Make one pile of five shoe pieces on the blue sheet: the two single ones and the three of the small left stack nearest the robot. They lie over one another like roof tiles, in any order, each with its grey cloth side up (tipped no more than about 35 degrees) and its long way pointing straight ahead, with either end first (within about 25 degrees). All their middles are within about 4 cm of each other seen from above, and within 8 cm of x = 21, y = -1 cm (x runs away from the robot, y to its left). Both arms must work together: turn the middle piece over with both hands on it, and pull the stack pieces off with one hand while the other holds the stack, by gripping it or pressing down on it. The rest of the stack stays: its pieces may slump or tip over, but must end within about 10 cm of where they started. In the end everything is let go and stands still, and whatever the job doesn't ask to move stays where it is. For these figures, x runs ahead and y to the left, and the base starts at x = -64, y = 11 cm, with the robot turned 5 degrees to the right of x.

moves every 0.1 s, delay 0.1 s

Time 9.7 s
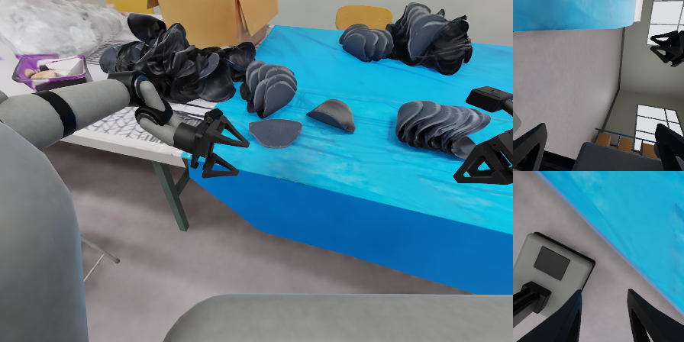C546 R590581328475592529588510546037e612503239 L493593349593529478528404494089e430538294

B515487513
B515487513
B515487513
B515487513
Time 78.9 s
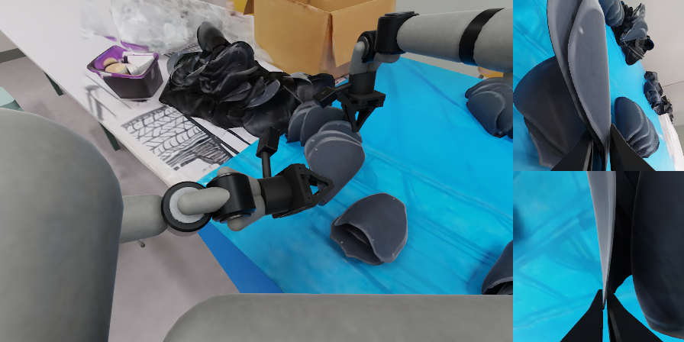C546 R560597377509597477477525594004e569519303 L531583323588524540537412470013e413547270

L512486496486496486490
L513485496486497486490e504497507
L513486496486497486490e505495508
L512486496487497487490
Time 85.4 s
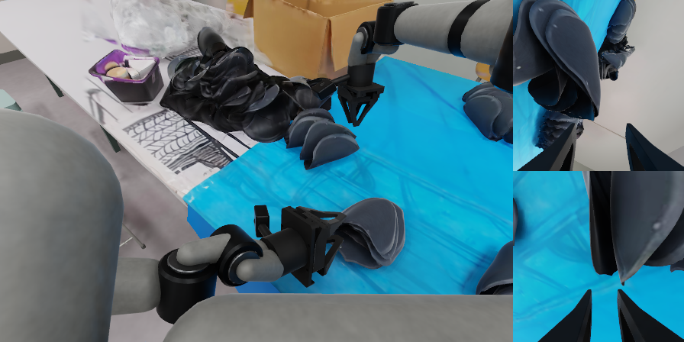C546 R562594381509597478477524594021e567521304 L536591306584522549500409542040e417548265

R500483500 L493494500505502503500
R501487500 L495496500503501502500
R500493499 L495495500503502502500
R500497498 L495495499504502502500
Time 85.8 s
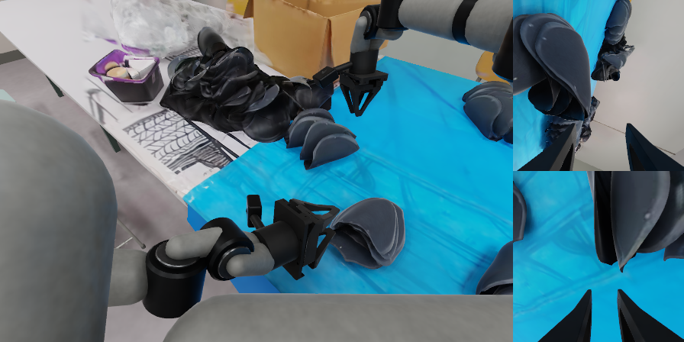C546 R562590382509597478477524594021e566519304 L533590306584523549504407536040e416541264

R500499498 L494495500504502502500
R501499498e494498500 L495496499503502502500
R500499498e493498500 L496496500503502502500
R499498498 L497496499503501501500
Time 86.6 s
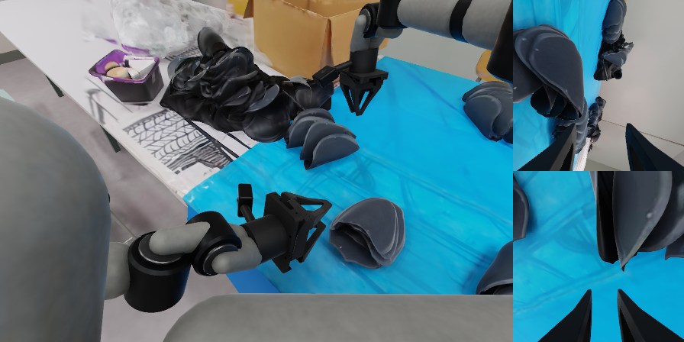C546 R563589381510597477477525594021e564519304 L530587307584522549509404528040e415534261

L501499497
L501499497
L501500498
hold
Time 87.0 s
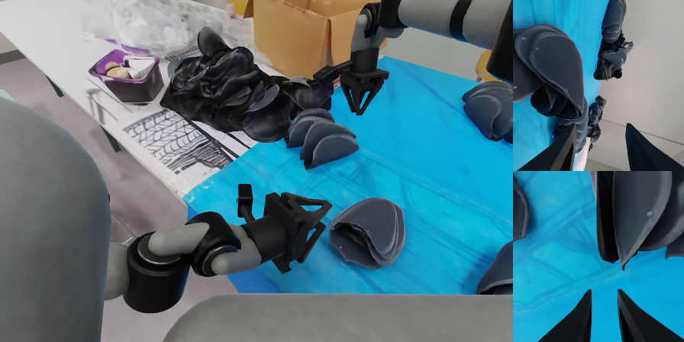C546 R563589381510597477477525594021e564519304 L530587307584522549509404528040e415534261

hold
hold
hold
hold
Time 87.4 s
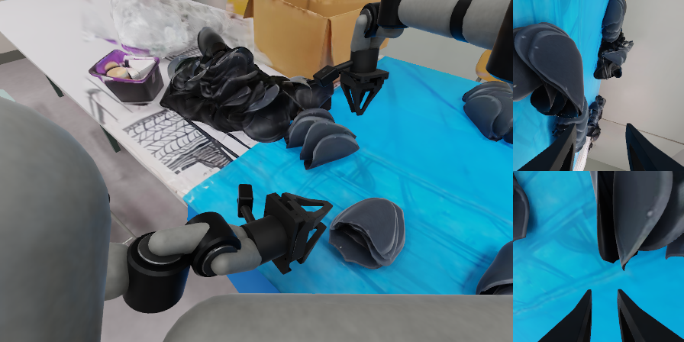C546 R563589381510597477477525594021e564519304 L530587306585522549509404528040e415534261

hold
hold
hold
hold
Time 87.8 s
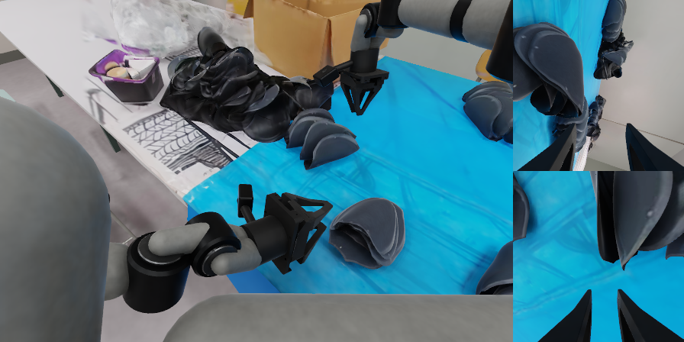C546 R563589381510597477477525594021e564519304 L530587306585522549509404528040e415534261

hold
hold
hold
hold
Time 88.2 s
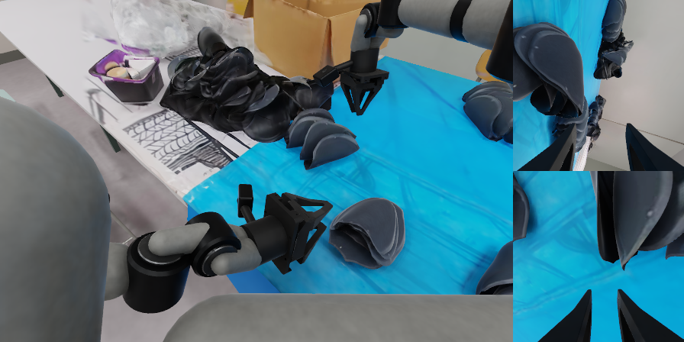C546 R563589381510597477477525594021e564519304 L530587306585522549509404528040e415534261

done
